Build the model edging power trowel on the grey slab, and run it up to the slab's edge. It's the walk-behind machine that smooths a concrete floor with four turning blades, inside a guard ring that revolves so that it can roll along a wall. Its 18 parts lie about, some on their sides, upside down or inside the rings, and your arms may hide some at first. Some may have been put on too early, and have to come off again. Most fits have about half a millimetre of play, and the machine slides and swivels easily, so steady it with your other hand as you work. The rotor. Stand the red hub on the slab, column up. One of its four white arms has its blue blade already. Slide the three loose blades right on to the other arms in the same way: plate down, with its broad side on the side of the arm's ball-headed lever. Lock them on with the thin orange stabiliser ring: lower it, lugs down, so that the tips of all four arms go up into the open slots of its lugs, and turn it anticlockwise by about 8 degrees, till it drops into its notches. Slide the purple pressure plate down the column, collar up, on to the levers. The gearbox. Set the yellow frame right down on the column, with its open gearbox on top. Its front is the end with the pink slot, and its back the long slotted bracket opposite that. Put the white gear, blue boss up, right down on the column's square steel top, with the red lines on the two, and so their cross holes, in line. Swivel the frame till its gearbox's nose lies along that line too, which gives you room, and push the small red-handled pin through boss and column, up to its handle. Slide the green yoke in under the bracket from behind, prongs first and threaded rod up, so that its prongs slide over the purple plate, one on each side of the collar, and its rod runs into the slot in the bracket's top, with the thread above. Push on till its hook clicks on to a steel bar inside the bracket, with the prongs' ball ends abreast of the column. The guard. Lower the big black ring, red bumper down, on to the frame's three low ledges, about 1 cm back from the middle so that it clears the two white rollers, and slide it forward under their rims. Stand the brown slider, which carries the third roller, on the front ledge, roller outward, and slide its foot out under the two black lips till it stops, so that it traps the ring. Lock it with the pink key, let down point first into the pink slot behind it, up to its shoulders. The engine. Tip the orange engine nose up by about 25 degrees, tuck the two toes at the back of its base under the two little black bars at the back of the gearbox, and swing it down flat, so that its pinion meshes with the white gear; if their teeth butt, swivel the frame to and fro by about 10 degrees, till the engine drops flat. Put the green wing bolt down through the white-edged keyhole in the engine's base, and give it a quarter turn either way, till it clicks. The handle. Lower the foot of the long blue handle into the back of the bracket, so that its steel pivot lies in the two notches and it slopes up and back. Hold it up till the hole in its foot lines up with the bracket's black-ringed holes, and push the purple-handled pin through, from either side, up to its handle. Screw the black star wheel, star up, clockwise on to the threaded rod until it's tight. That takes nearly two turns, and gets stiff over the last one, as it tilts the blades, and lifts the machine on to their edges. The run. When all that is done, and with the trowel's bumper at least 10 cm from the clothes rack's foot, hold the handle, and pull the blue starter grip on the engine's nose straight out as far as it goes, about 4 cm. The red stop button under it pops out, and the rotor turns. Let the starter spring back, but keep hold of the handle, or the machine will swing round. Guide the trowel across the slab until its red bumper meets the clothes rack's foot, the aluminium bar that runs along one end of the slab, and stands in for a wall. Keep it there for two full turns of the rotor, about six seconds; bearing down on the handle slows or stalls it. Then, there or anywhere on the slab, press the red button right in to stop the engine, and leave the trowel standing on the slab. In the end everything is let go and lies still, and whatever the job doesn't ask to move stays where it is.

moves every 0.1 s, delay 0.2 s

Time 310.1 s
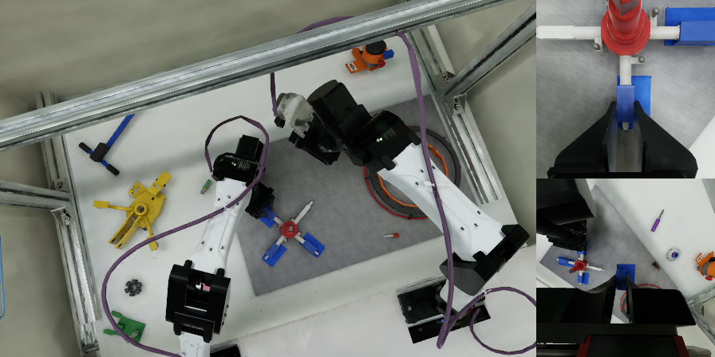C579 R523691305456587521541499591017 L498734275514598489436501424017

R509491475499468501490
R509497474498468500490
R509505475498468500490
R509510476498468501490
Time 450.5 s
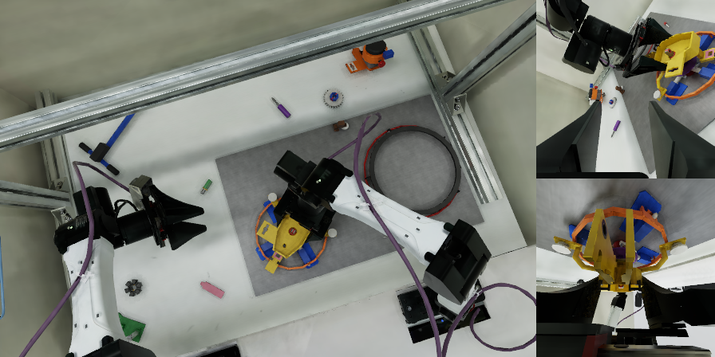C579 R515719263486596477585499447070 L467687267588532536496579439050

R498500498
R498500498
R498500498
R498500498
R498500499
hold
R500499500
R501499501
R502498501
R503498502500500500490
R503498502500500500517
R502498502500500500517
R501498501500500500516
R502497501
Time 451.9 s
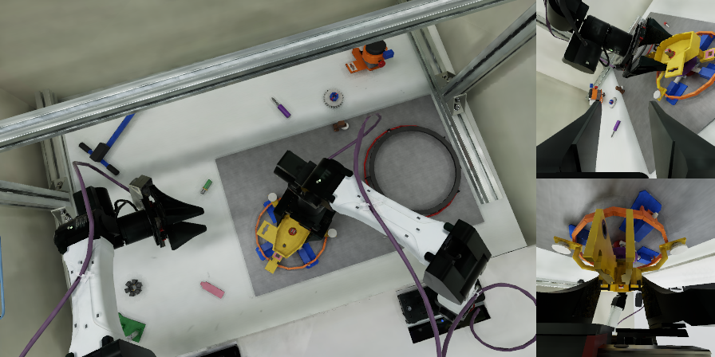C579 R515719263486596477584499446077 L467687267588532536496579439050

R502497501
R502497501
R502497501
R502496501
R502495501
R503490503
R503484504
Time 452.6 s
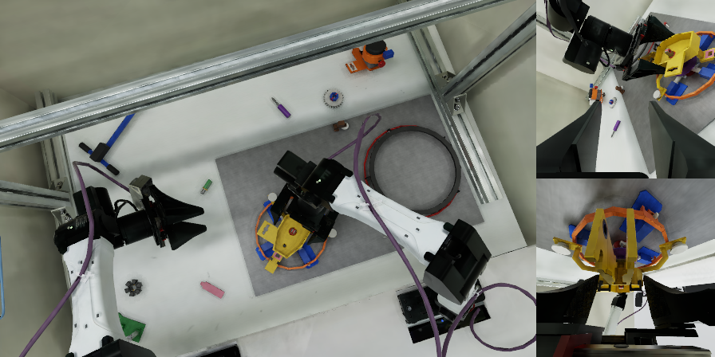C579 R515719263486596476584499446086 L467687267588532536496579439050

R503473506
R503465507
R503464505
R505467503
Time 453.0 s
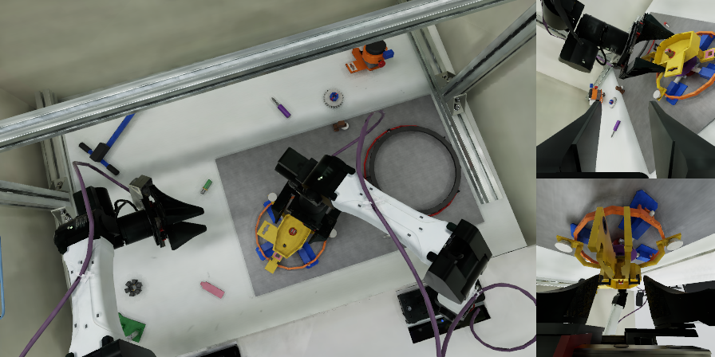C579 R516716264486596476584498446086 L467687267588532536496579439050

R508478507502496499460
R510486512504493499460
R514491526508488500471
R517496537511484500500
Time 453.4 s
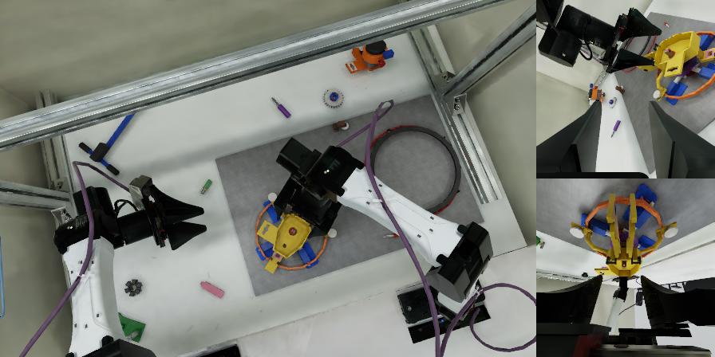C579 R516707266485596477584500446061 L467687267588532536496579439050

R515501532510486499500
R516507535510484497500
R517510536511482497500
R513509533510483497500
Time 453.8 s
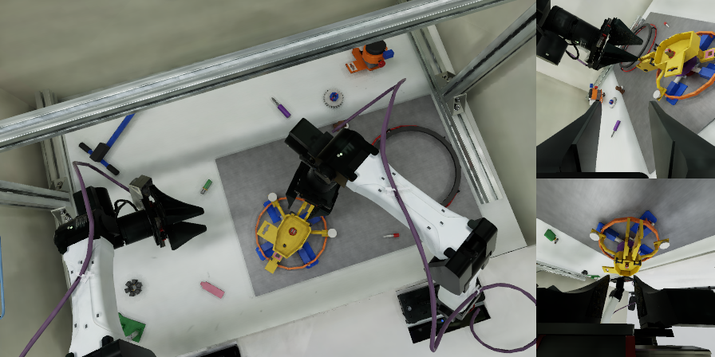C579 R519703275483597484589508455046 L467687267588532536496579439050

R516509538512482498500
R517509542514481498500
R514508536512483498500
R514510541513482498500
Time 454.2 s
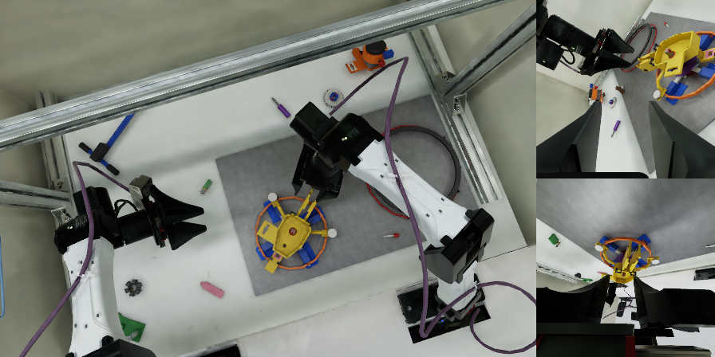C579 R523704284485598490594511469046 L467687267588532536496579439050

R514511545514481499500
R511511541513482499500
R512512545515482499500
R511512549516480500500
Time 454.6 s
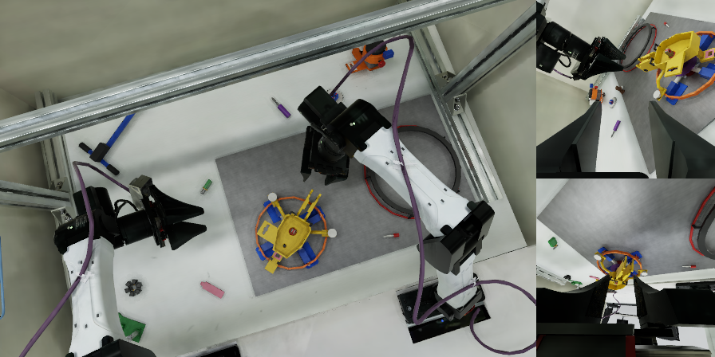C579 R528705293486599497598513485046 L467687267588532536496579439050

R508511544515482500500
R509513549516482500500
R510514551517481500500
R507513547515483501500
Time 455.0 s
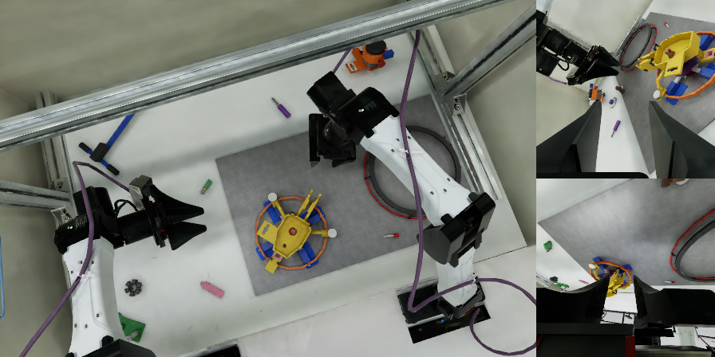C579 R532707303486599505599514501046 L467687267588532536496579439050

R508514550516482501500
R508515553517481501500
R506513548516483501500
R507515551517482501500
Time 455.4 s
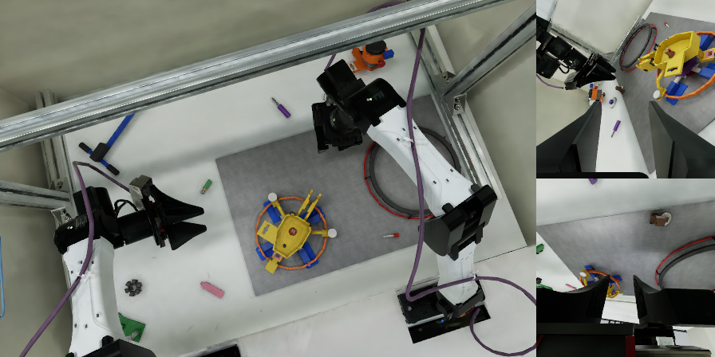C579 R536710313483598512597515517046 L467687267588532536496579439050

R507516553518481501500
R506516549516482501500
R507519551516482501500
R507522551516481501500
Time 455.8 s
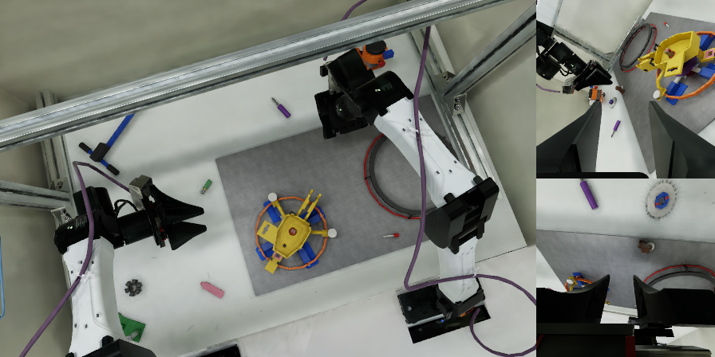C579 R540713324479596520593513533046 L467687267588532536496579439050

R505520547515482502500
R504519546515483502500
R503518542514484502500
R501519538512485502500
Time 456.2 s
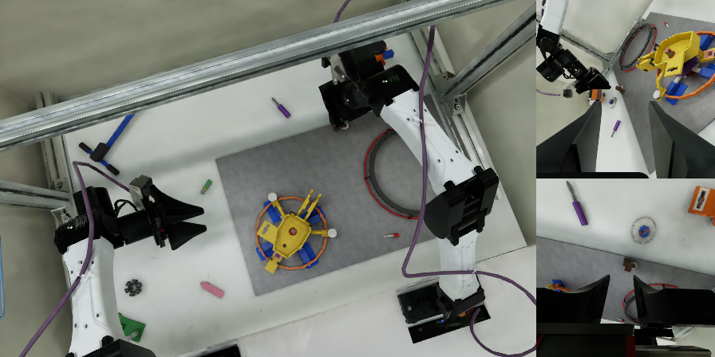C579 R545717335476593527588509548046 L467687267588532536496579439050

R500519534511486502500
R498515527509490502500
R497511525509491502500
R497509523508493502500
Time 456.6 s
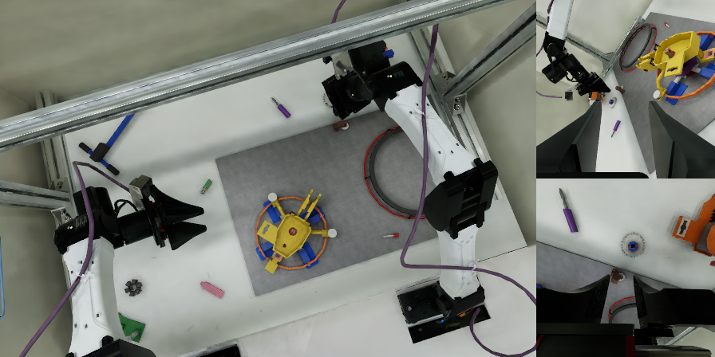C579 R547722342472591531581506558046 L467687267588532536496579439050

R497510522507493502500
R498512521507494502500
R498511521507494502500
R497508522508494502500
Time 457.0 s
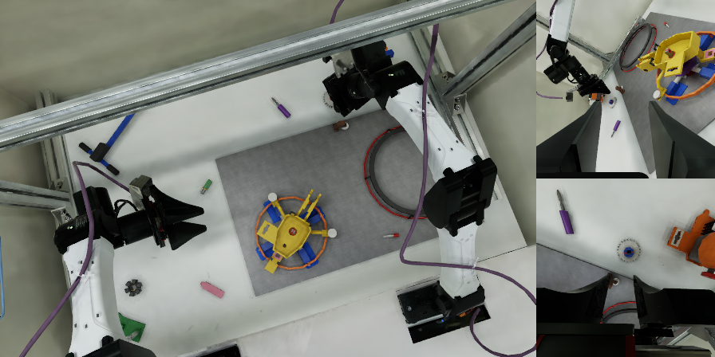C579 R548723345469590532578504563046 L467687267588532536496579439050

R497508521507495502500
R497509518506496502500
R496507516505497502500
R495504515505498502500
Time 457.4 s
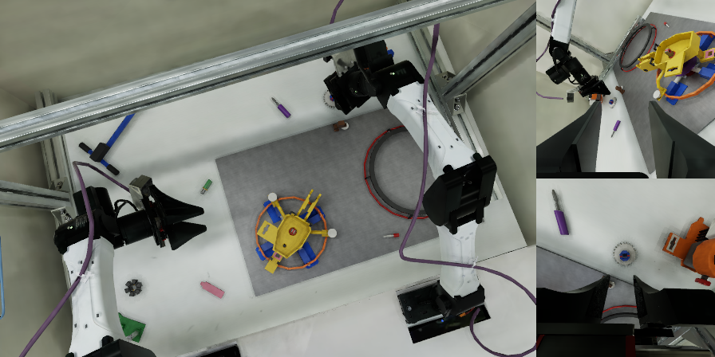C579 R549725348468589533575502566046 L467687267588532536496579439050

R495503514505498502500
R495503514505498502500
R495503514505498502500
R495502512504499502500
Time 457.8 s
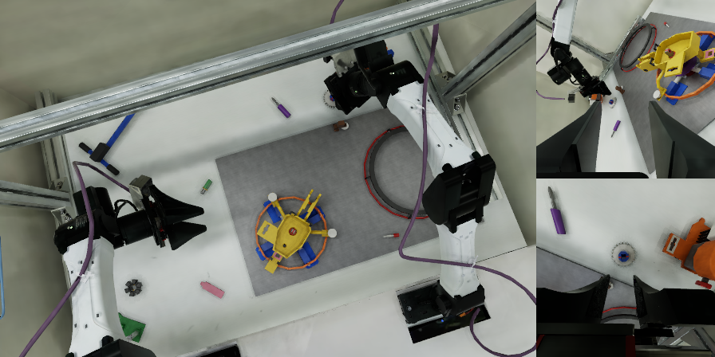C579 R549726348468589533574502567046 L467687267588532536496579439050

R497500509503500501500
R498497506
R499496503
R500497501
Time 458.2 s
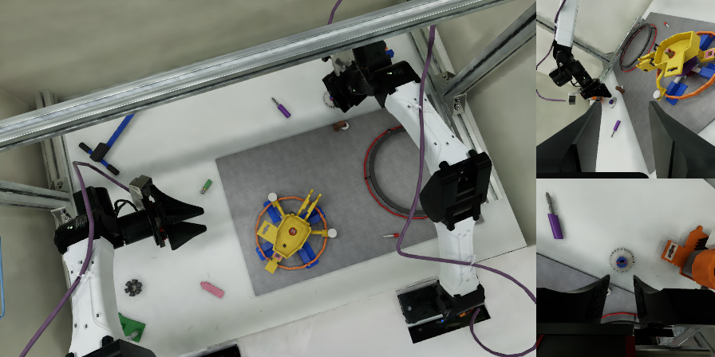C579 R548727351466587535574501568046 L467687267588532536496579439050

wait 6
R501501498
R501501498
R501501498
hold
hold
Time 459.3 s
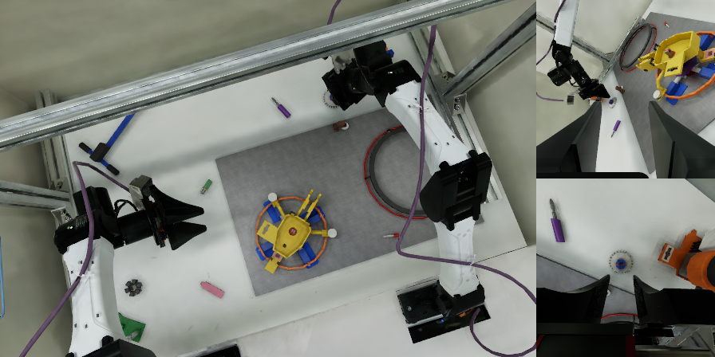C579 R548726352466587537574501568046 L467687267588532536496579439050

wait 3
R496505502500497500500
R492509504500494500500
R493509504501494500500
R492513503500493500500
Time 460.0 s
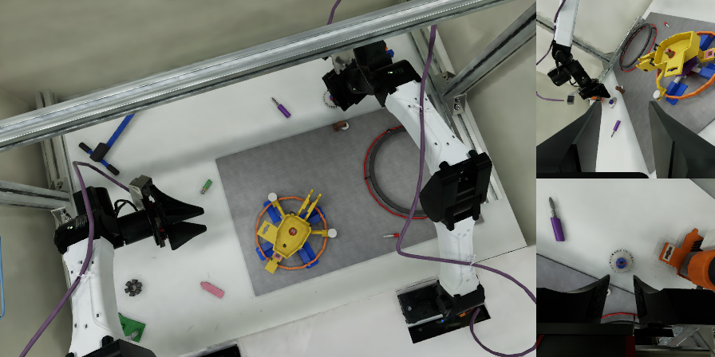C579 R548726352466587536573501568046 L467687267588532536496579439050

R491513500499493500500
R489512501499493501500
R488512501499493501500
R488509499499494501500
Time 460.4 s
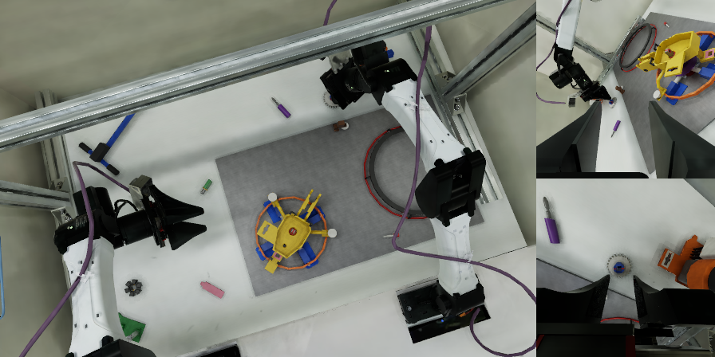C579 R547729354465587536571499570046 L467687267588532536496579439050

R488508498499494501500
R488508498499495502500
R489508499499495502500
R490508498499496502500
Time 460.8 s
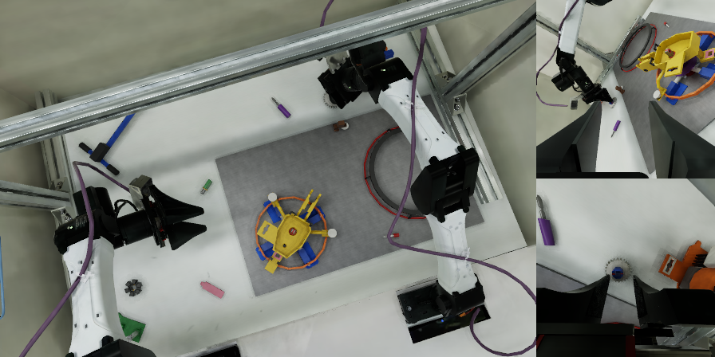C579 R546731355465587535569499572046 L467687267588532536496579439050

R491506498499496501500
R491503496500496501500
R491502497500496501500
R492502496500497501500
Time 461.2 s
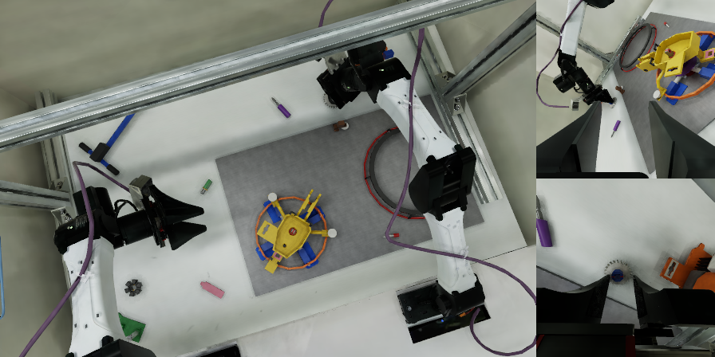C579 R546733356464587534569500573046 L467687267588532536496579439050

R492502496500497501500
R492502496500497501500
R493502497
R496502498
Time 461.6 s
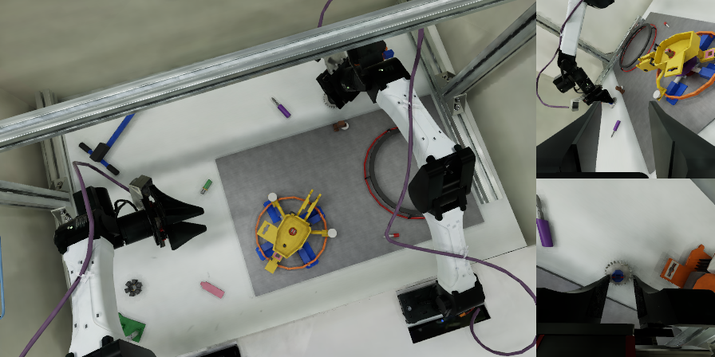C579 R545733356464587534568500574046 L467687267588532536496579439050

R499502499
hold
R501499501
R501498502
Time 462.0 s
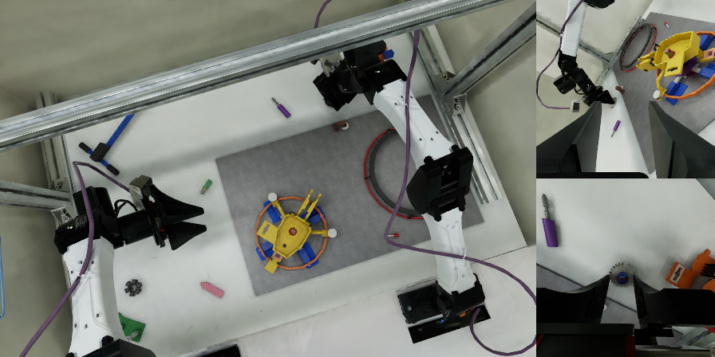C579 R543734354462587532566500575046 L467687267588532536496579439050

R502498501
R502498501
R501498500
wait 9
R500498500500500500460
R500498500500500500460
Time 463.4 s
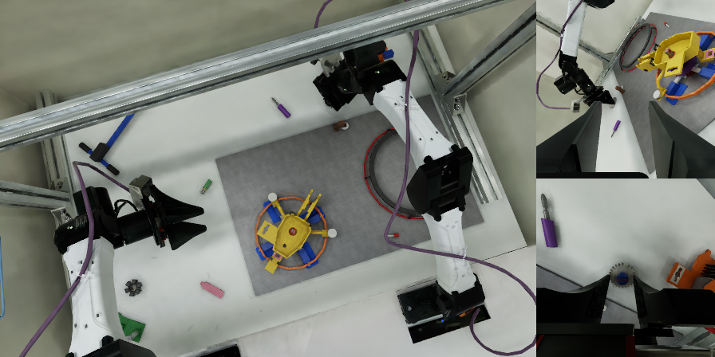C579 R543734355462587533566500575046 L467687267588532536496579439050

R500499500499500500466
R500499500499500500479
R500499500499500500479
R500499500500500500479
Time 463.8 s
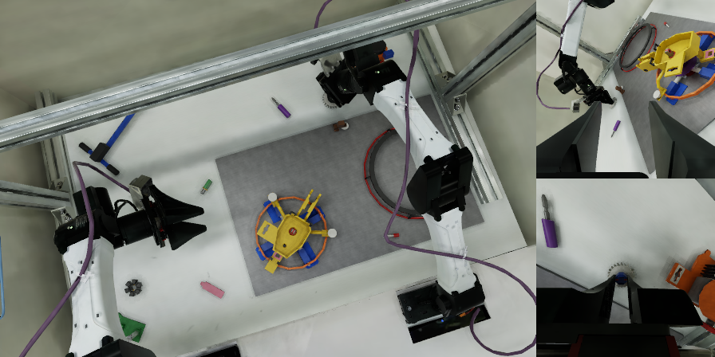C579 R543734355462587533566500575022 L467687267588532536496579439050

hold
R499499502
R499499502
R499499502
